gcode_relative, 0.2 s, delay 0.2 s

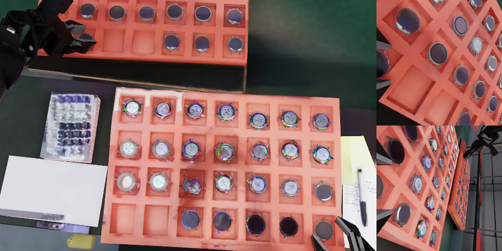R 216 -283 99, 74 60 -29, 63 -78 0, 60. L 618 324 98, 42 -46 -79, -75 -67 -1, 42. Camera 212 23 948, 24 2 -97, 10 -99 0

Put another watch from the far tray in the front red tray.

T1 G91 G1 X0.2 Y-0.2 Z11.3 A0.0 B0.0 C0.0 S59.0
T2 G91 G1 X0.8 Y1.7 Z13.7 A-0.1 B0.2 C0.0 S27.7
